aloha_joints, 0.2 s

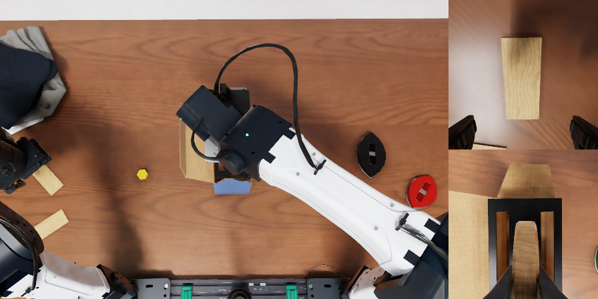R joints 49 101 92 -62 18 44, 301 16 192, 43 2 -90, 3 -100 -1, 16. L joints 38 106 74 -52 -1 -7, 271 476 68, 6 7 -100, 72 -69 -1, 66. Camera 61 32 795, 34 0 -94, 0 -100 0
[0.660, 1.858, 1.286, -0.916, -0.017, -0.119, 0.69, 0.862, 1.765, 1.598, -1.079, 0.312, 0.774, 0.17]

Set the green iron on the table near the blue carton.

[0.660, 1.858, 1.286, -0.916, -0.017, -0.119, 0.69, 0.861, 1.787, 1.602, -1.080, 0.311, 0.773, 0.00]
